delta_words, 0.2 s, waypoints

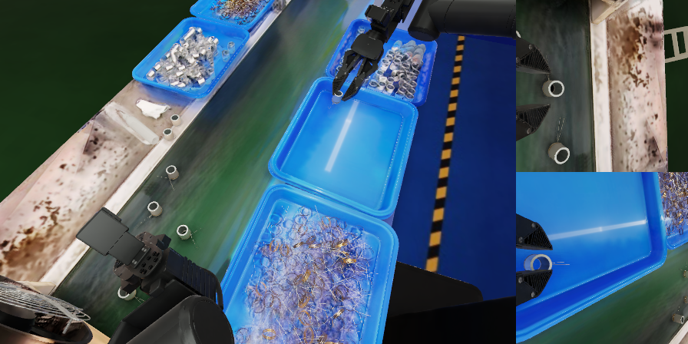R 228 545 590, -46 70 -54, -76 0 65, 25. L -248 540 144, -61 71 36, 50 0 87, 39. Camera 596, 0 85 52, 100 0 0

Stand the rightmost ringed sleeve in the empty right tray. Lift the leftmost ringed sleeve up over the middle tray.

R down 8 tipaway 0 close 10 L right 0 open 1
